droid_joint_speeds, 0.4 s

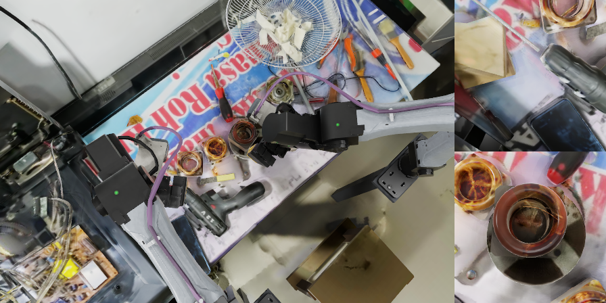R joints 47 99 78 -40 17 27, 324 -35 146, 53 14 -84, 26 -97 0, 93. L joints -7 112 117 -85 8 43, 394 240 205, 15 -16 -98, -77 -64 -2, 93. Camera 198 212 958, 18 -18 -97, -68 -73 1

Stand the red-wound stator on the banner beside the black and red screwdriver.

[0.00, 0.00, 0.00, 0.00, 0.00, 0.00, 0.00, 0.00, 0.01, 0.01, -0.02, 0.00, 0.01, 0.00]
